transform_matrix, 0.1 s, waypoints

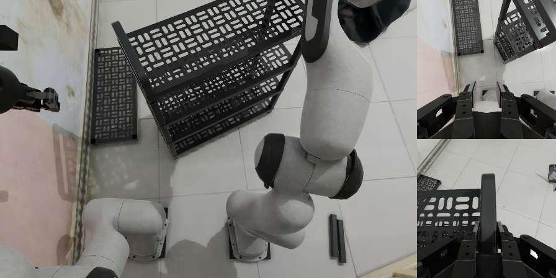R 631 -302 657, 51 29 -81, 47 -88 -3, 22. L 180 279 747, 28 0 -96, 1 -100 0, 30. Camera -50 -39 1190, 35 0 -94, 1 -100 1
right matrix: 0.725 0.468 0.505 0.631 0.366 -0.883 0.293 -0.302 0.584 -0.028 -0.811 0.657; gripper: 0.022
left matrix: 0.960 0.006 0.279 0.180 0.005 -1.000 0.003 0.279 0.279 -0.001 -0.960 0.747; gripper: 0.030

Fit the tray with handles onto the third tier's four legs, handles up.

right matrix: 0.721 0.470 0.509 0.631 0.365 -0.882 0.298 -0.302 0.589 -0.029 -0.808 0.644; gripper: 0.000
left matrix: 0.960 0.005 0.280 0.180 0.006 -1.000 -0.003 0.279 0.280 0.004 -0.960 0.747
